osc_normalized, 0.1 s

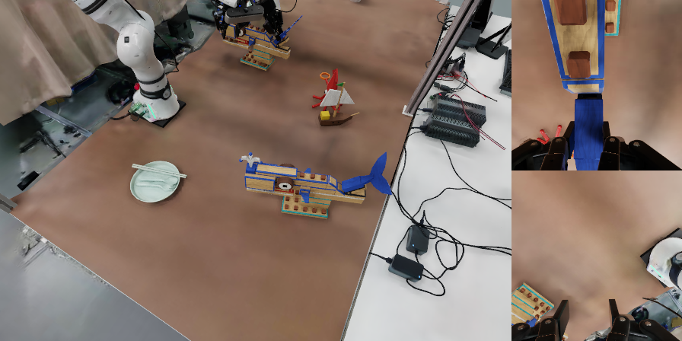R 283 -349 356, -30 11 -95, -61 -79 10, 48. L 317 8 178, 52 0 -85, 3 100 2, 32. Camera 838 -1160 901, -28 50 -82, 88 48 -1

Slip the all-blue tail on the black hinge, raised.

[0.000, 0.000, 0.000, 0.000, 0.000, 0.000, -0.09, -0.004, 0.000, -0.001, -0.001, -0.016, 0.001, 1.00]
